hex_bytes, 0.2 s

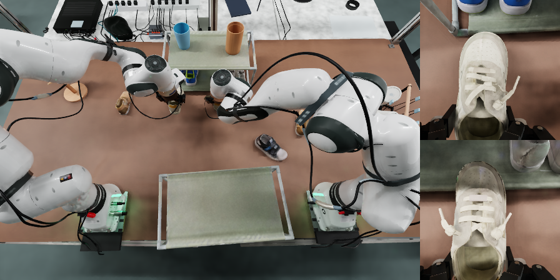R 38 905 563, -1 96 29, 100 1 0, 62. L -197 838 525, -1 98 18, 100 2 -7, 64. Camera 932, -1 94 35, 100 1 0

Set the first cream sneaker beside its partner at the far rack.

800800800800800800BFA80582982B80B8037DEBBC
